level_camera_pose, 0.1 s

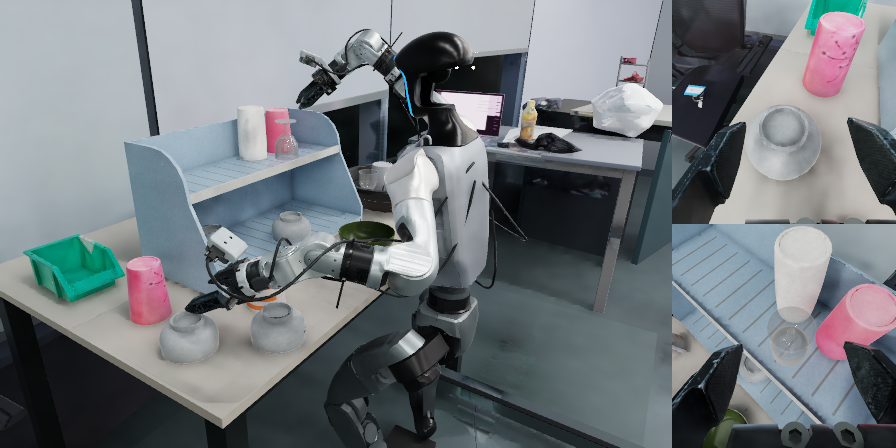R -88 184 1256, -76 65 -10, -13 0 99, 76. L -223 422 729, -88 43 23, 25 -2 97, 75. Camera 528, 0 37 93, 100 0 0
R478546564424565490487500599076 L444605432412543523525498597075

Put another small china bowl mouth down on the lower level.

L444605430412543521523500597074
